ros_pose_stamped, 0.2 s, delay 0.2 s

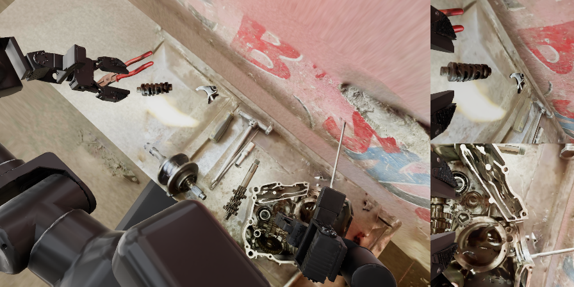R 238 -188 135, 18 4 -98, 19 -98 -1, 48. L 302 446 102, 48 -57 -66, -77 -64 -1, 54. Camera 179 36 1007, 13 9 -99, 56 -83 0
right_pose: {position: {x: 0.2377, y: -0.1885, z: 0.1354}, orientation: {x: -0.991, y: -0.096, z: -0.090, w: 0.013}}
right_gripper: {position: 0.0475}
left_pose: {position: {x: 0.3021, y: 0.4458, z: 0.1021}, orientation: {x: 0.826, y: -0.387, z: 0.372, w: 0.170}}
left_gripper: {position: 0.0537}

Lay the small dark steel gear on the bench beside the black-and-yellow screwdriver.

right_pose: {position: {x: 0.2331, y: -0.1961, z: 0.1332}, orientation: {x: -0.992, y: -0.090, z: -0.086, w: 0.006}}
right_gripper: {position: 0.0463}
left_pose: {position: {x: 0.3021, y: 0.4459, z: 0.1021}, orientation: {x: 0.826, y: -0.388, z: 0.372, w: 0.170}}
left_gripper: {position: 0.0544}
